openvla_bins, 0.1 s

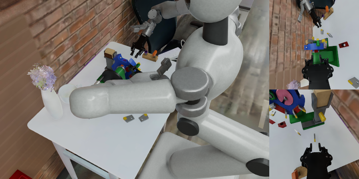R -1 -217 1454, -48 86 17, -72 -50 47, 29. L -11 -87 1158, -43 -30 85, 45 75 49, 28. Camera 983, 0 -68 -73

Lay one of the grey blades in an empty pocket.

125 134 129 128 128 128 101 128 128 128 128 128 128 98
